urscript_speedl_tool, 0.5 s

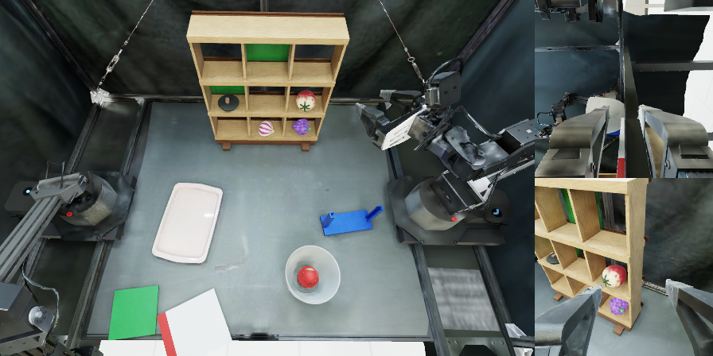R 230 413 398, -53 17 83, 85 1 53, 61. L -140 723 -123, 100 0 9, -1 100 1, 28. Camera 723, 1 89 46, 100 -2 0

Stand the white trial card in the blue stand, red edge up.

speedl(in_tool([0.000, 0.000, 0.000, 0.00, 0.00, 0.00]), a=5) # right
rq_move(0) # right
speedl(in_tool([-0.038, 0.001, -0.005, 0.00, -0.15, 0.00]), a=5) # left
rq_move(141) # left
